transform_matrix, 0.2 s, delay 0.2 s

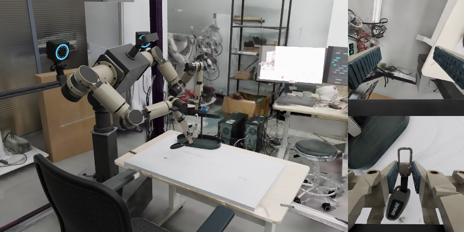R 455 -27 105, 21 43 -88, 70 -69 -17, 21. L 366 448 146, -3 -2 -100, 4 -100 2, 76. Camera 966 -1672 884, -33 88 -34, 94 35 0
right matrix: 0.681 0.703 0.207 0.455 0.582 -0.690 0.429 -0.027 0.445 -0.172 -0.879 0.105; gripper: 0.021
left matrix: 0.999 0.037 -0.026 0.366 0.037 -0.999 -0.023 0.448 -0.027 0.022 -0.999 0.146; gripper: 0.076

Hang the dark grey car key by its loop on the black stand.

right matrix: 0.329 0.903 0.276 0.483 0.540 -0.420 0.730 0.052 0.775 -0.091 -0.626 0.139; gripper: 0.000
